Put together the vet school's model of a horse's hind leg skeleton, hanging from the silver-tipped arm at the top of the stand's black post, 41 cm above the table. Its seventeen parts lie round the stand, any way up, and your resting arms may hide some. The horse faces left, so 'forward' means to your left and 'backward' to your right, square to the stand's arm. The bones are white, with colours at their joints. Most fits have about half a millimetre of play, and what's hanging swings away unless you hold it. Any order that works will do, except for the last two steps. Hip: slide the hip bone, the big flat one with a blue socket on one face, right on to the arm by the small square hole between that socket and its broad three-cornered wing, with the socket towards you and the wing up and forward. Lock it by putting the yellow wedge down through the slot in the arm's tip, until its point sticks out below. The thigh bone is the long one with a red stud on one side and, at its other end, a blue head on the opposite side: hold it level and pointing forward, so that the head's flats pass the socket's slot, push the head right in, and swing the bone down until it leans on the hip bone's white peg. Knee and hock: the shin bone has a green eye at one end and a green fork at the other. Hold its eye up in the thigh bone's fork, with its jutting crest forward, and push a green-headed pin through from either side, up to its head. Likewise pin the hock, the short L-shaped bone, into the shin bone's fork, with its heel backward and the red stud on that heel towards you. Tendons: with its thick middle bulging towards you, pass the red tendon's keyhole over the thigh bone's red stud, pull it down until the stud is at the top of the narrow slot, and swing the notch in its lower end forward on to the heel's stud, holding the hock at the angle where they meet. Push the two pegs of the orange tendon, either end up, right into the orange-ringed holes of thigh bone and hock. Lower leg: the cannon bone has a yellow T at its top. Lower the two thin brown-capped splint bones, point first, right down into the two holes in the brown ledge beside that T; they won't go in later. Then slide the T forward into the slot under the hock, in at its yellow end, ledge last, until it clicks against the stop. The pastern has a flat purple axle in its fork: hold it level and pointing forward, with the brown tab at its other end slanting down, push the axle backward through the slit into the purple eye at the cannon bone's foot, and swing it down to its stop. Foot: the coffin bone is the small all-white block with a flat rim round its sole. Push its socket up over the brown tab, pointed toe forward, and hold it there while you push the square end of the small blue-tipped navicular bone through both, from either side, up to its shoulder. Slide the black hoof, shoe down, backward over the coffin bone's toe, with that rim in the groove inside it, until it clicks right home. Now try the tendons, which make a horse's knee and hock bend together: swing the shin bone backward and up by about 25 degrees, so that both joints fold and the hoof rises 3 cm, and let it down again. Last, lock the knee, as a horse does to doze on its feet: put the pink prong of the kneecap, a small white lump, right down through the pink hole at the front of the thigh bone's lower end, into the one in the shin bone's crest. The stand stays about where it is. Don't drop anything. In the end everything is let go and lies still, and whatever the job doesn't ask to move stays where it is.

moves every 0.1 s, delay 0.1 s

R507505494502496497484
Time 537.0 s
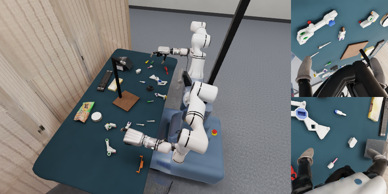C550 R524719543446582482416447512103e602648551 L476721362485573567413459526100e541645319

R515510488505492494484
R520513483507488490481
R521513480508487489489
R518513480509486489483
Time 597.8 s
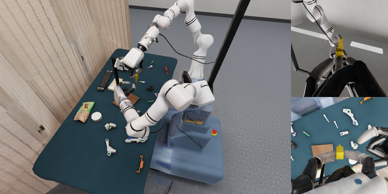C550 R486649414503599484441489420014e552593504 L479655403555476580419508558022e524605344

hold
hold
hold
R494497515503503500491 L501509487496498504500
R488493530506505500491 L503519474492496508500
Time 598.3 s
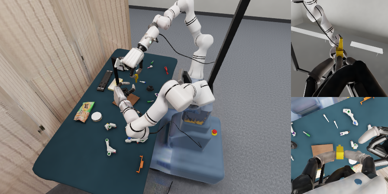C550 R486649415503599485441489420014e552593505 L479656402555478580419508558022e524606344

R483486544508505500491 L505526465490493510500
R484483550508504498491 L508528463489492511500
R482483552505502497491 L509528464489492512500
R480484551503500498491 L510526467488492512500
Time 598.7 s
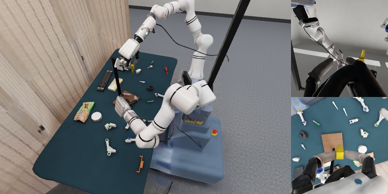C550 R480645429502600495437497422014e554593508 L481665391551497586414503552022e527606340

R476491549502497498491 L511525472489491512500
R473496546501495499491 L510525474489491512500
R475504539499495499491 L509525477489491512500
R478508532498495500491 L508524479489491512500
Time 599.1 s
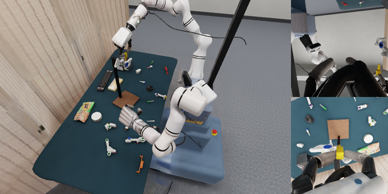C550 R469639449501600500441501419014e548600512 L485676379541521589410494543022e532605337

R489517516498497499491 L506524482489492512500
R498524504 L504524484489492512500
R501516499 L503523486489492512500
R499504502 L501523488490491512500
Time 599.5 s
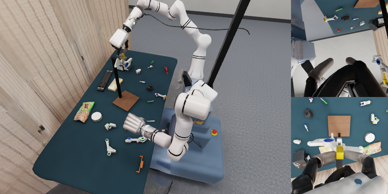C550 R464646457501600499445500417014e544607514 L488688370522548585408481535022e535609332

R499499501 L498523488490492512500
L496523489491492512500
L494524488490492513500
L493525488490492513500
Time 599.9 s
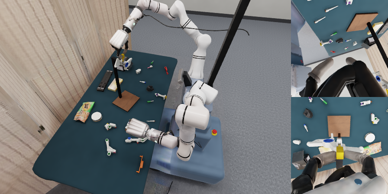C550 R464646457501600499444500417014e544607514 L487698365503565576410469530022e535617327

L493520490493493510500
L494515492495495507500
L495509494497497505500
L496506496498498503500
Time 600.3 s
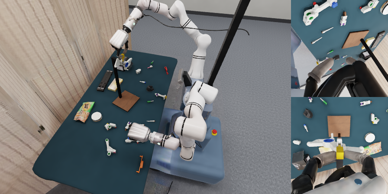C550 R464646457501600498444499417014e544607514 L484705361488572568412460527023e535629323

L498503498
hold
hold
hold
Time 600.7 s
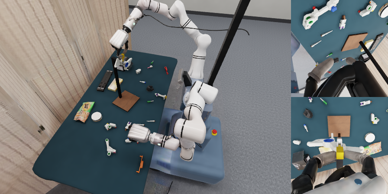C550 R464646457501600498444499417014e544607514 L484707360486573567413459526023e536631322

R500502501
R500505501501499500491
R500506500
R501506499
R501506500
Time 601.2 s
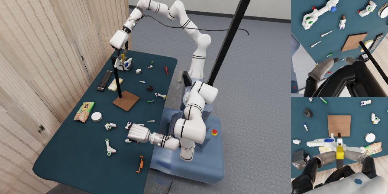C550 R464647457501600499445500417014e544608515 L483706360486573567413459526023e536631322

R500506501
R500506501
R500506501
R500505501
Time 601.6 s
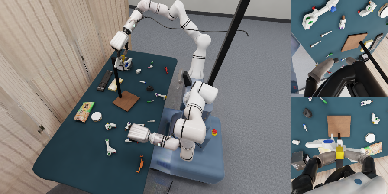C550 R464649457501600499445499417014e544608516 L483706360486573567413459526023e536631322

R500503501
R501503500
R501503500
R500502501
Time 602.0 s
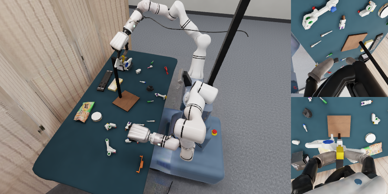C550 R464650457501600499445500416014e544608516 L483706360486573567413459526023e536631322

hold
hold
hold
hold
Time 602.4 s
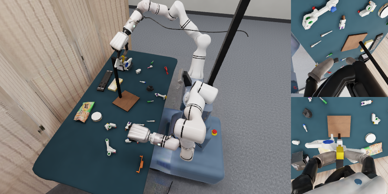C550 R464650457501600499445499417014e544608516 L483706360486573567413459526023e536631322

R500504500
R500506500
R500507501
R499507501
R500507501
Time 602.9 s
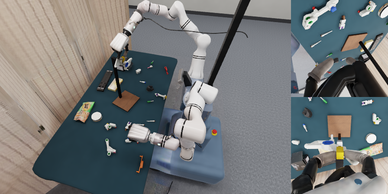C550 R464652457501600499445500416014e544609517 L483706360486573567413459526023e536631322

R500507501
R499507501
R499507501
R500504500
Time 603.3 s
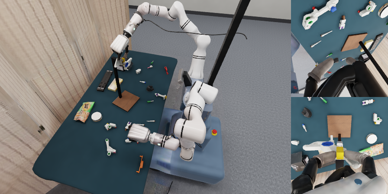C550 R464654457501600499445500416014e544610517 L483706360486573567413459526023e536631322

R500502500
R500502500
R500502500
R500502500
R500502500
R500502500
R500502500
R500502500
R500502500
R500502500
R500502500
R500502500
R500502500499500500518
R500502500499500500518
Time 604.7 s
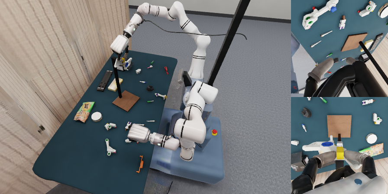C550 R463654457501600499445500416014e544610518 L483706360486573567413459526023e536631322

R500502500500500500513
R500499500500500500505
R500498499
R500498499
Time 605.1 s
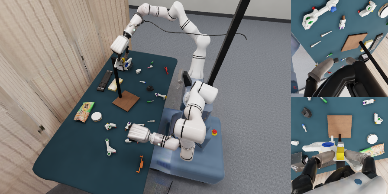C550 R464655458501600499445500417018e544610518 L483706360486573567413459526023e536631322

R500493499
R500487499
R500476499
R500467499
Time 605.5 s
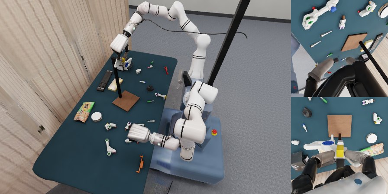C550 R463652458501600499445500417019e544609517 L483706360486573567413459526023e536631322

R500477498
R502493498
R502502500
hold
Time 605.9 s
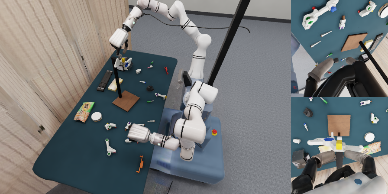C550 R463645457501600499445499416019e543607513 L483706360486573567413459526023e536631322

hold
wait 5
R507487509499503501500 L503500501497504500500
R513473517497506502500 L505501502494509500500
R519460527496509505500 L507501503491514499500
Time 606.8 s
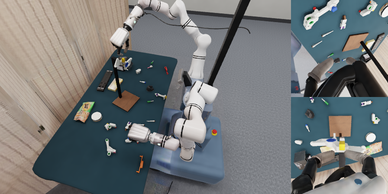C550 R466642460501600498443499418019e547605516 L484706360488574566414459530023e535630323

R524456530495511505500 L509501504489516499500
R527457535495512506500 L508500504488517499500
R528460537494512507500 L507500504488517499500
R531469540494514506500 L504501504488517499500
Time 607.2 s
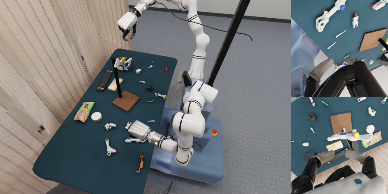C550 R475626472493599491431489428019e566597525 L487707362502583555422467554023e533624325

R534474542493515506500 L504503505489517499500
R533486538494513506500 L501505506488517499500
R521498527495510504500 L500504503493510500500
R521510520495509499500 L499504504493510500500
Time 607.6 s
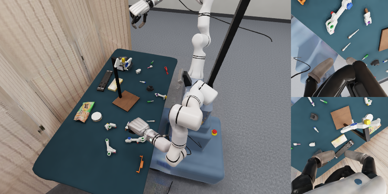C550 R488618488482597487422478442019e592589524 L488708364514590541436477573023e530618329

R517502521494510502500 L501503502495507499500
R522509529492513505500 L498506505493510499500
R528518538490515507500e526492459 L496511505490514499500
R531528535490515506500 L493515508489517500500
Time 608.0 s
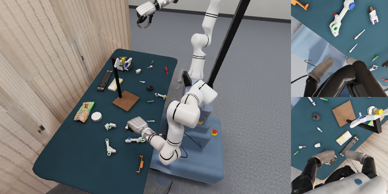C550 R495623497478596486417474451019e602582508 L488710365519593532444483581023e529617331

R528534531491513506500 L492519508489517499500
R525540527492511505500 L490523509489517499500
R523542526492511504500 L488526510488518499500
R521545524492510504500 L487530511488517499500
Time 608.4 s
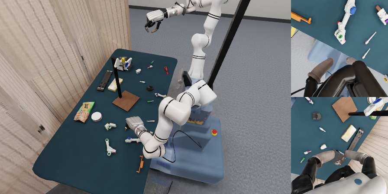C550 R508640513466592483412462471019e606581503 L484718368526596510467499595023e521619337

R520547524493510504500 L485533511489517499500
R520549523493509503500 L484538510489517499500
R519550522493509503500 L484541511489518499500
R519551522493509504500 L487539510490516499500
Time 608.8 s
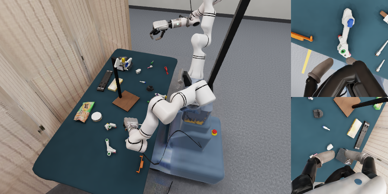C550 R516660523459589482411456485019e599586518 L478732372527596488490515598023e512628345

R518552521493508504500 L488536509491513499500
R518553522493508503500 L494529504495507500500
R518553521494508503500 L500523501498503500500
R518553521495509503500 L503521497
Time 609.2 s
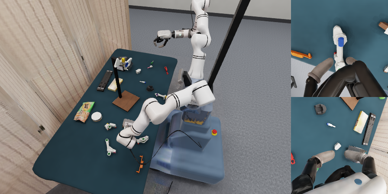C550 R523681532453586481413451497019e593606540 L474745375524594476505524597023e507639351

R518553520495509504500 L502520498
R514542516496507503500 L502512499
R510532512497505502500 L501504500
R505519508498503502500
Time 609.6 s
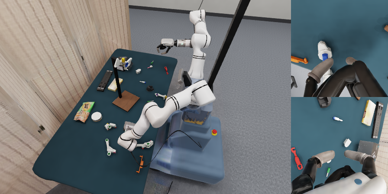C550 R530700539448583482415449509019e596628550 L475751374525594475505524597023e507645351

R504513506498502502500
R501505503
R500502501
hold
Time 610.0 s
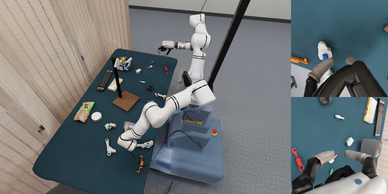C550 R532705541446582481416447512019e598635551 L475751374525594475505524597023e507645351

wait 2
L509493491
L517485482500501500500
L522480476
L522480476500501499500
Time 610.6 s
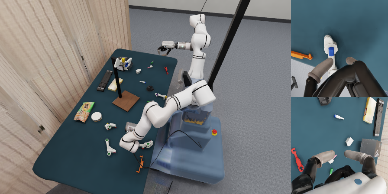C550 R531705541446582481416447512019e598635551 L479747370524594475506524597023e508641348

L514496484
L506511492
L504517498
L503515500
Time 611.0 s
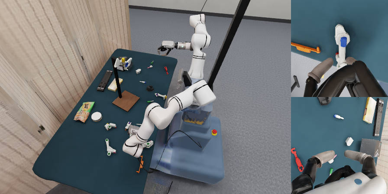C550 R531705541446582482416447512019e598635551 L483747365525594475507524597023e510640345

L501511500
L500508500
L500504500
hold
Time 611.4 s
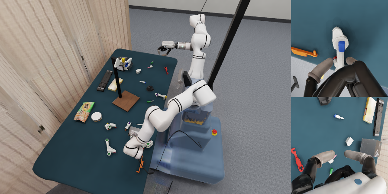C550 R531705541446582482416447512019e598635551 L484751365525594475507524597023e510644345

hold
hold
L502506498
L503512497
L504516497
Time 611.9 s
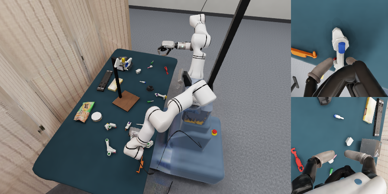C550 R531705541446582482416447512019e598635551 L484752364525594475506524597023e510646345

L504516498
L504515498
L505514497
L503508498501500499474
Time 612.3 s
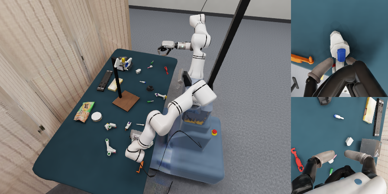C550 R531705541446582482416447512019e598635551 L485759363525594475507524597023e511652344

L502503500501500499474
L501500501500501500491
L501500500500501500491
L501500500500500500491
